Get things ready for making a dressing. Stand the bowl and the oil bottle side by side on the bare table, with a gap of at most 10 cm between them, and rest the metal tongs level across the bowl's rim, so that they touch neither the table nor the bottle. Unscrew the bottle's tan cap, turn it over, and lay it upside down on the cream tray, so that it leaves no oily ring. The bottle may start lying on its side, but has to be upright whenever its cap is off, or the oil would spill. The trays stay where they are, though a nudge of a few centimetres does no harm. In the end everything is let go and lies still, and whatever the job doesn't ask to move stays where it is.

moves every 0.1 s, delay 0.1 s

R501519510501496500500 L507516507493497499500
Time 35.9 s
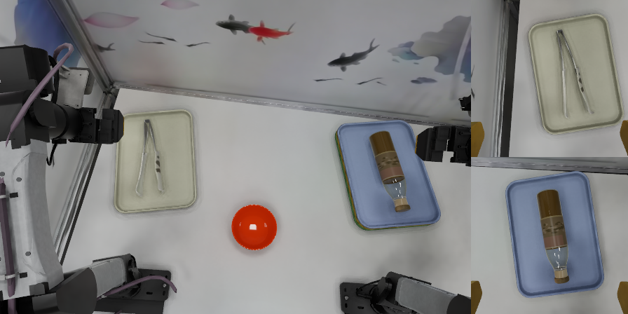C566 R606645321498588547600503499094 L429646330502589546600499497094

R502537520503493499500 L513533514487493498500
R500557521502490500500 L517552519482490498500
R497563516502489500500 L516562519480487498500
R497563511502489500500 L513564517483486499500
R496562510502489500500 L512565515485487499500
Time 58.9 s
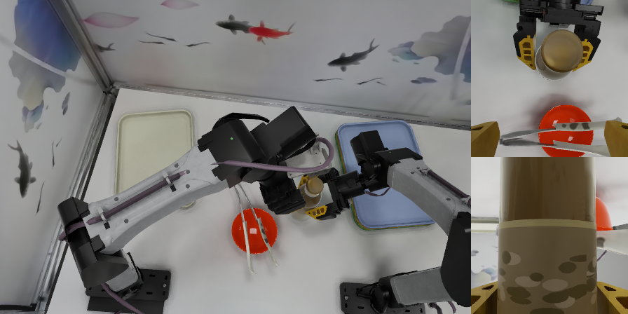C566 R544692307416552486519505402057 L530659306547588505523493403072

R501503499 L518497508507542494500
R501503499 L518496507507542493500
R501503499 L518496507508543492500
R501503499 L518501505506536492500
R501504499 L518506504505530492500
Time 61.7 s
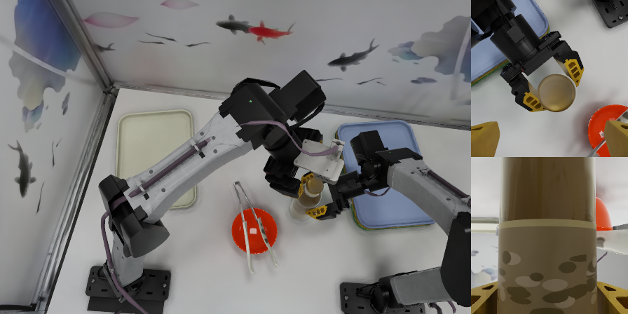C566 R544692307416552486519505402057 L539656310553583483457509410072

R501503499 L502508500497501500500
R501503499 L502508500
R501503499 L502508500497501501500
R501503499 L502508500497501501500
R501503499 L504510499497501501500
R501503499 L506513498497501502500
R501503499 L510518496496501504500
R501503499 L512523496495501506500
R501503499 L513522495495501506500
R501503499 L511518495496500506500
R501503499 L509514497497499505500
R501504499 L508513497497499505500
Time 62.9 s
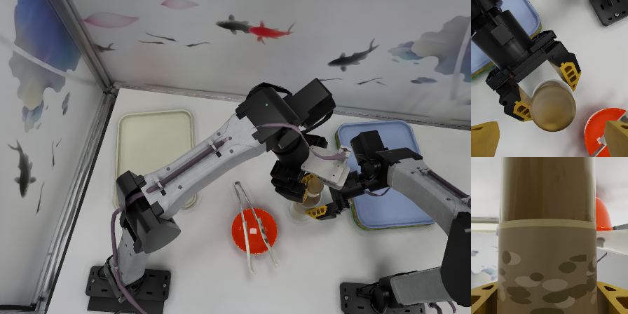C566 R544692307416552486519505402057 L542661309548585479455503411072

R501503499 L507512498497499504500
R501503499 L507513499497499504500
R501503499 L506514498497499505500
R501503499 L506513498497499505500
R501504499 L506513498498499505500
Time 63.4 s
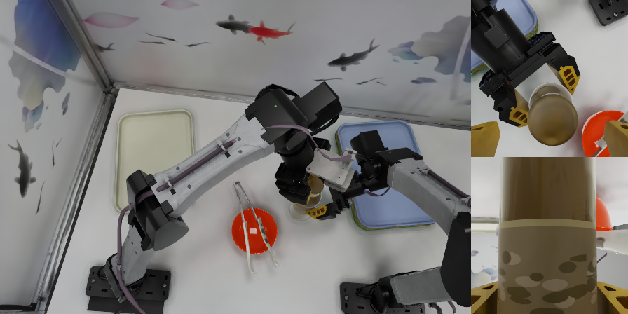C566 R544692307416552486519505402057 L544664308545587477455500411072

R501503499 L505511499498499504500
R501503499 L504510499498499503500
R501503499 L503509500
R501503499 L503508500
R501503499 L503508500
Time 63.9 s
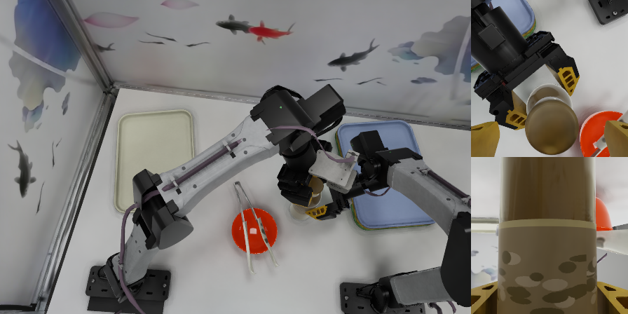C566 R544692307416552486519505402057 L544665308543587477456498410072

R501503499 L503508500
R501503499 L503508499
R501503499 L503508499
R501503499 L503508500
R501503499 L503509500
R501503499 L503509500
R501504499 L502509499
R501503499 L503509499
R501503499 L502509499
R501503499 L502509499
R501503499 L502509499
R501503499 L502509499
R501504499 L502509499
R501503499 L502509499
R501503499 L502509499
R501503499 L502509499
R501503499 L502509499
R501503499 L502508500
R501503499 L501505500
